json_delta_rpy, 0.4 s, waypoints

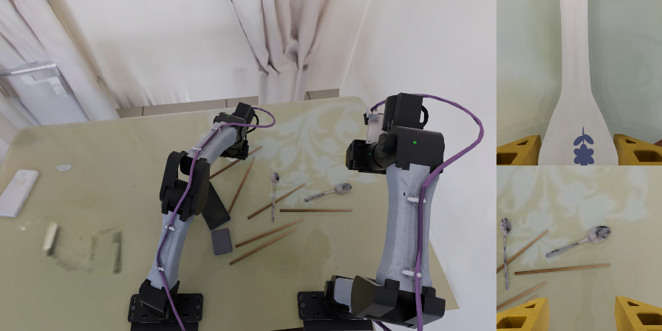R 283 -275 298, 46 0 -89, -10 -99 -5, 35. L 489 58 16, 26 12 -96, -9 -99 -15, 39. Camera -93 -16 915, 51 2 -86, -1 -100 -2

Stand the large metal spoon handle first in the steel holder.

{"right": {"position": {"x": 11.0, "y": -2.9, "z": -32.6}, "rotation": {"roll": 4.0, "pitch": 5.6, "yaw": -11.6}}, "left": {"position": {"x": -24.0, "y": 29.1, "z": 69.6}, "rotation": {"roll": 12.1, "pitch": 4.0, "yaw": -19.2}, "grip": 0.00}}
